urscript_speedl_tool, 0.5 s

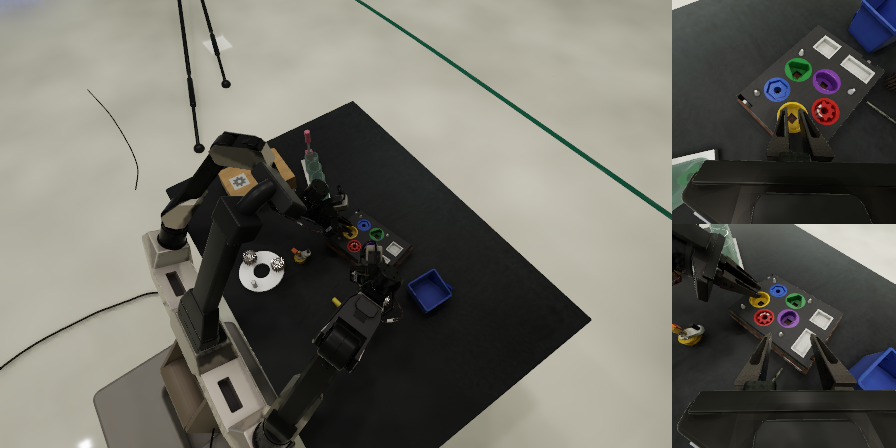R 93 932 489, 6 46 89, 100 -1 -6, 55. L 35 964 625, 81 58 2, 3 -1 -100, 18. Camera 1038, -1 84 55, 100 1 0

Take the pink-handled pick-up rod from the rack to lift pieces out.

speedl(in_tool([0.000, 0.000, 0.000, 0.00, 0.00, 0.00]), a=5) # right
rq_move(119) # right
speedl(in_tool([-0.021, -0.068, -0.101, 0.05, 0.00, -0.03]), a=5) # left
rq_move(115) # left
